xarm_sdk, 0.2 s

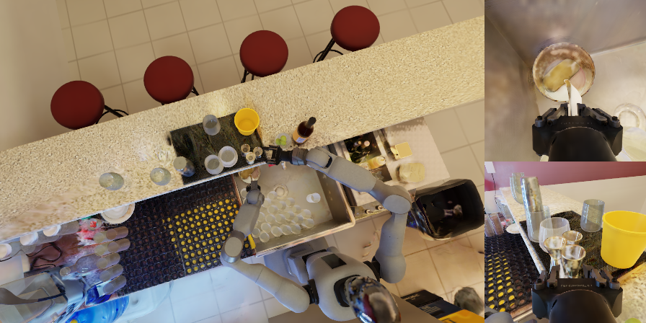R 678 183 693, 43 75 -50, 87 -50 0, 45. L 577 224 194, 36 -10 -93, -27 -96 0, 18. Camera 449 338 1949, 17 -5 -98, -29 -96 0
right.set_servo_cartesian([677.9, 182.9, 692.9, -179.5, -60.2, 59.9])
right.set_gripper_position(375)
left.set_servo_cartesian([577.3, 223.5, 193.7, -179.9, -22.0, -16.0])
left.set_gripper_position(148)

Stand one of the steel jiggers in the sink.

right.set_servo_cartesian([680.9, 182.8, 692.9, -179.5, -60.3, 59.6])
right.set_gripper_position(366)
left.set_servo_cartesian([576.6, 224.0, 209.8, -180.0, -22.0, -15.9])
left.set_gripper_position(0)
